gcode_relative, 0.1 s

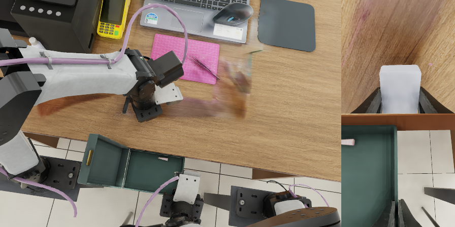R 12 -67 -13, 58 0 -82, -1 -100 -1, 3. L 210 63 37, 0 -7 -100, -86 -50 4, 34. Camera 3 11 705, 30 -2 -95, 15 -99 7

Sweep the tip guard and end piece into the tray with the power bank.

T1 G91 G1 X0.0 Y0.0 Z0.0 A0.0 B0.0 C0.0 S0.0
T2 G91 G1 X6.9 Y3.8 Z-1.2 A-0.1 B0.0 C2.1 S23.2
